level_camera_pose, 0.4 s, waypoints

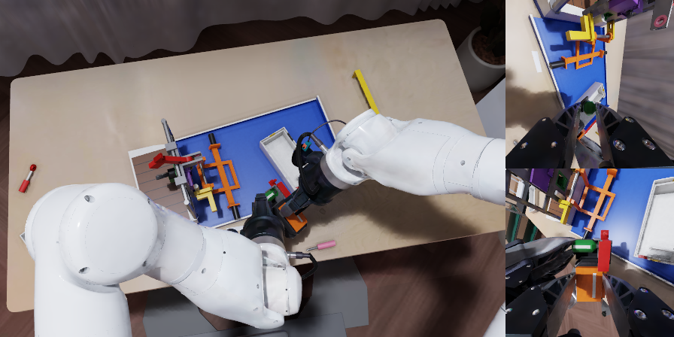R 82 866 201, -49 84 -23, 61 52 60, 41. L 24 862 211, 0 69 73, -8 -73 68, 19. Camera 999, 0 95 32, 100 0 0
R521717300451584477561552560041 L506716303500569573492427568019

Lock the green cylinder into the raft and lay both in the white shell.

R521717300451584477562552559000 L507716303500569573492427568000
